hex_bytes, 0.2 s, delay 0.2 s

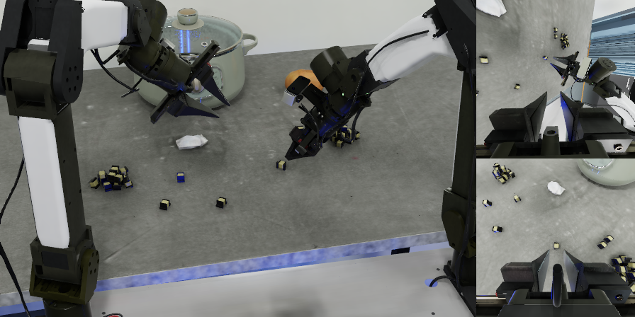R 103 705 1139, -51 81 27, 46 -1 89, 26. L -32 570 1062, 72 67 16, 66 -74 14, 25. Camera 748, 0 53 85, 100 0 0

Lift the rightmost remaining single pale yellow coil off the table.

7FA81082D7F57FE80FB2D800800800800800800B5C
